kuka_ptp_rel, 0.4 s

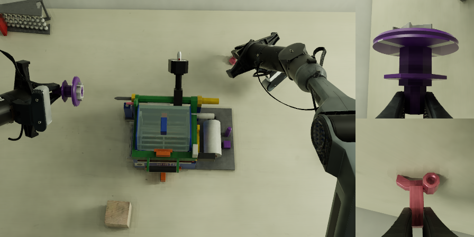R joints 4 134 -94 59 26 91, 569 -187 42, 58 41 -70, -66 75 -11, 11. L joints 12 99 -45 91 -41 12, 393 254 126, 65 -50 -58, -66 1 -75, 17. Camera 3 2 849, 42 -3 -91, 0 -100 4

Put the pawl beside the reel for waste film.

R: PTP_REL {A1 0.03, A2 -4.01, A3 -2.38, A4 -9.81, A5 3.77, A6 11.12}
R: GRIP(0.0)
L: GRIP(0.0)
